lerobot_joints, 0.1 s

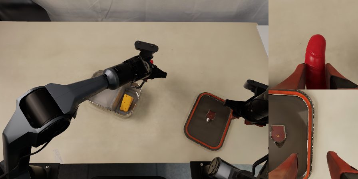R joints -30 80 -39 0 51 -4, 184 -408 106, 5 -5 -100, -45 -89 2, 42. L joints -49 124 -96 25 40 -49, 382 -86 112, 53 -19 -83, -31 -95 3, 25. Camera -16 -34 738, 45 0 -90, -1 -100 0
{"right_j1.pos": -29.7, "right_j2.pos": 80.3, "right_j3.pos": -39.3, "right_j4.pos": -0.4, "right_j5.pos": 51.2, "right_j6.pos": -4.5, "right_grip.pos": 40, "left_j1.pos": -48.7, "left_j2.pos": 124.0, "left_j3.pos": -96.2, "left_j4.pos": 25.2, "left_j5.pos": 39.6, "left_j6.pos": -49.5, "left_grip.pos": 24}

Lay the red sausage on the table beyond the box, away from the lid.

{"right_j1.pos": -30.3, "right_j2.pos": 81.3, "right_j3.pos": -37.9, "right_j4.pos": 0.6, "right_j5.pos": 53.1, "right_j6.pos": -2.7, "right_grip.pos": 40, "left_j1.pos": -42.0, "left_j2.pos": 119.9, "left_j3.pos": -88.8, "left_j4.pos": 30.0, "left_j5.pos": 38.5, "left_j6.pos": -58.2, "left_grip.pos": 0}
